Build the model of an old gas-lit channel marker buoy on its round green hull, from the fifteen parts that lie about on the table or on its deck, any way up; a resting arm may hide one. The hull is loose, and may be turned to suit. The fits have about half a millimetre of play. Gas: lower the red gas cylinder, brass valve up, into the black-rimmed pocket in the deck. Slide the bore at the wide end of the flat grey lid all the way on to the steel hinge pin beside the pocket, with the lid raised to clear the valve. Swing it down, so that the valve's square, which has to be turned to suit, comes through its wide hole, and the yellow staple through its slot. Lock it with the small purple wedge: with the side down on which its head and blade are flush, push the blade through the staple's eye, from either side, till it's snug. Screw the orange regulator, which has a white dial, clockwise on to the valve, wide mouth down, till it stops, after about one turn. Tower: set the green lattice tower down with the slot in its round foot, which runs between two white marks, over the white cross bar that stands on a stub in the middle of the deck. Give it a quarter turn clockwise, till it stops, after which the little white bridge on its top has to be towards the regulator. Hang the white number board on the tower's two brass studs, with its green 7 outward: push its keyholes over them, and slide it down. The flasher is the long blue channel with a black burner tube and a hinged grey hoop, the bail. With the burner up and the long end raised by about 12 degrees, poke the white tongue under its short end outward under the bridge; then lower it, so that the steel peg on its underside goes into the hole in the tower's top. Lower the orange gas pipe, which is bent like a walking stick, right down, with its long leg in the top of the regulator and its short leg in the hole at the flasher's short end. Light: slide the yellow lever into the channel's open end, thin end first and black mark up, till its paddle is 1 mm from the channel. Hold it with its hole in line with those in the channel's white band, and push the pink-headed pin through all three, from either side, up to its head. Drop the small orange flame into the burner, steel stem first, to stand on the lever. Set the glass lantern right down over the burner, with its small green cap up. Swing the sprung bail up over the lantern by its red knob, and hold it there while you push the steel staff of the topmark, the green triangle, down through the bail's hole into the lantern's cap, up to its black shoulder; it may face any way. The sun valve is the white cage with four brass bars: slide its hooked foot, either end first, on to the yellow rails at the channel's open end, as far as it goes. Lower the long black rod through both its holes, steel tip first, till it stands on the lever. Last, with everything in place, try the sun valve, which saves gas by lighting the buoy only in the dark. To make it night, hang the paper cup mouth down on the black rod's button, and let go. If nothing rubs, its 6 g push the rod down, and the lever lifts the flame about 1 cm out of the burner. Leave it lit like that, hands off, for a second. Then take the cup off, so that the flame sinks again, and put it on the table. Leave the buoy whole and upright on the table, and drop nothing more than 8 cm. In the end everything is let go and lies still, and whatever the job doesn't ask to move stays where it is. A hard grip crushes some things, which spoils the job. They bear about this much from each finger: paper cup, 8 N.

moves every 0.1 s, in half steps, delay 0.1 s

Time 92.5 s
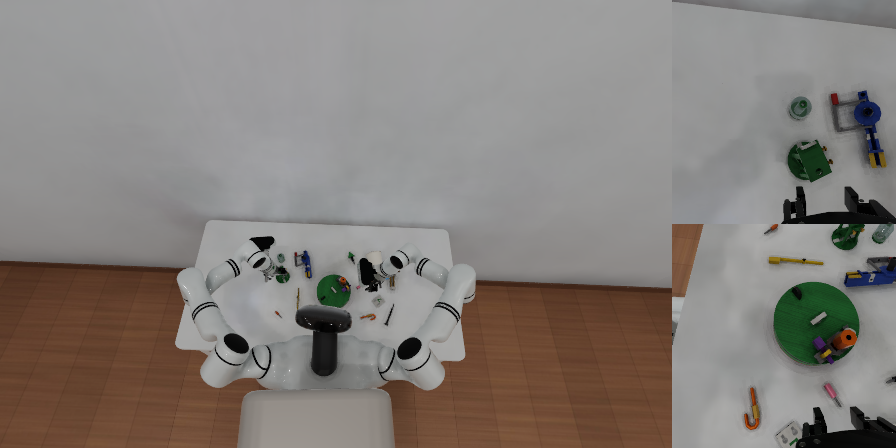C560 R531841372473596507486488598033e588739332 L439847387508598521599490505045e396749335

R556492479511474508500 L504516528502468510500
R554490482512474510500 L504518528503468510500
R550492482511478508500 L506516523503472510500
R546496485509484507500 L507514517501478508500
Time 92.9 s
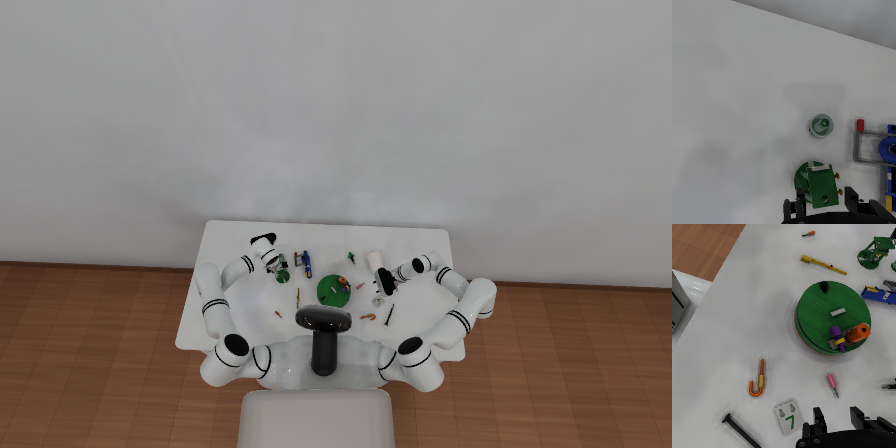C560 R541839369464593510465477591033e598739321 L439850394496597523595497530045e405752340

R536496486507486505500 L506510515503480506500
R523500490502494502500 L503508506501490504500
R517498491502494502500 L502504500
R515496494505490503500
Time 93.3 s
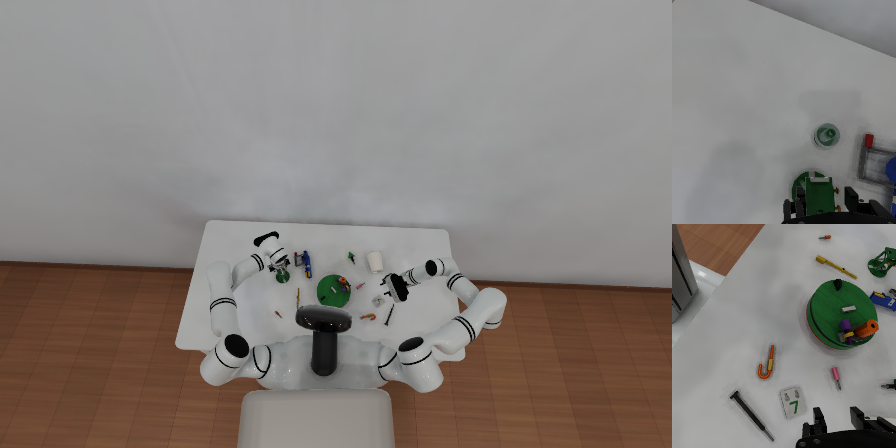C560 R547838367460591511457471586033e602739315 L439852397490597524591500541045e412754342

R521498493503494504500
R517498491502494502500
R517498491502494502500
R515498494503492504500
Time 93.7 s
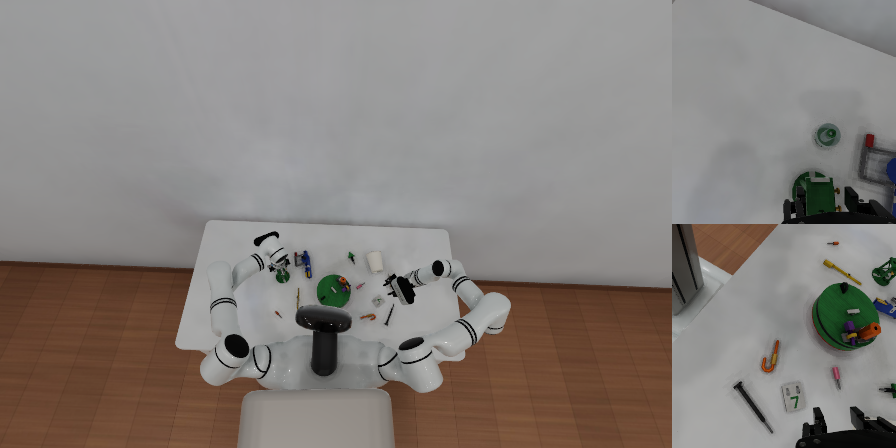C560 R550837366458590511452467582033e603740312 L439852396490597524591500540045e412754342

R515500494502494502500
R507500495
hold
hold
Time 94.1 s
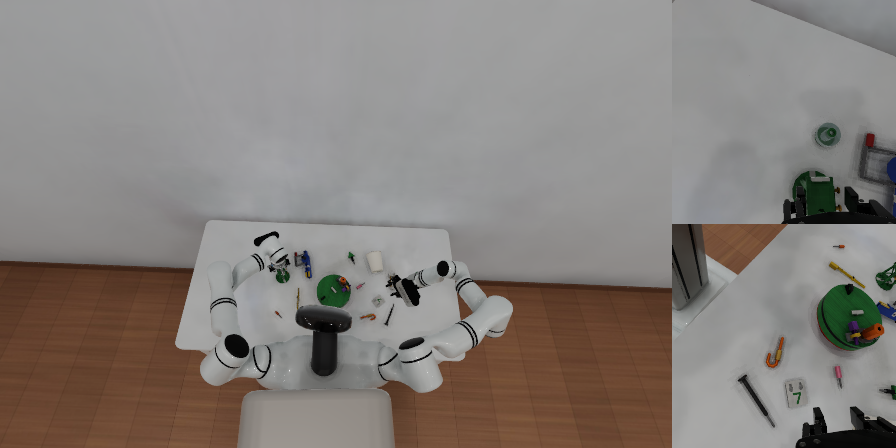C560 R552837365457589511450466579033e604741310 L439852396490597524591500540045e412754342

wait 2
L500510502
L499518504
L501520504
L501516504
